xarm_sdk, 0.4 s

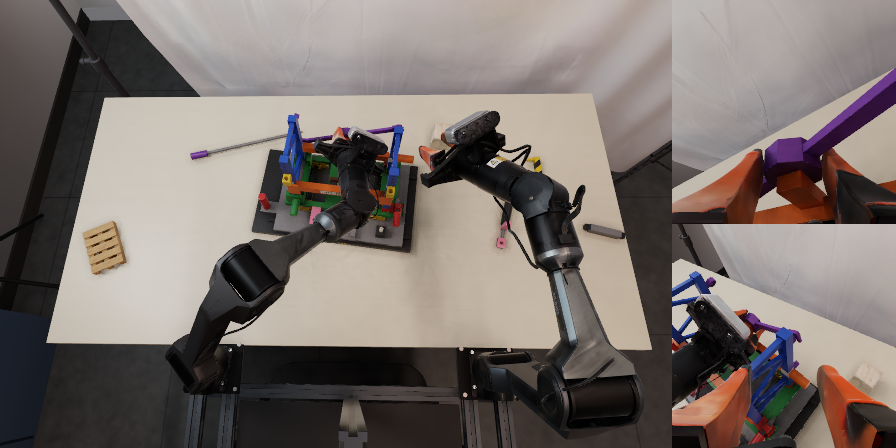R 382 -161 328, 68 48 -55, 54 -84 -7, 50. L 490 3 180, 93 9 -36, -12 -85 -52, 39. Camera 2 -3 980, 33 3 -94, 2 -100 -3
right.set_servo_cartesian([382.4, -160.6, 328.4, -172.7, -56.6, 26.4])
right.set_gripper_position(428)
left.set_servo_cartesian([490.3, 2.7, 179.7, -124.7, -51.0, -56.3])
left.set_gripper_position(331)

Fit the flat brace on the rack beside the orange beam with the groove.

right.set_servo_cartesian([382.4, -160.5, 328.3, -172.6, -56.6, 26.4])
right.set_gripper_position(429)
left.set_servo_cartesian([490.5, 0.9, 177.5, -123.6, -49.7, -57.7])
left.set_gripper_position(0)
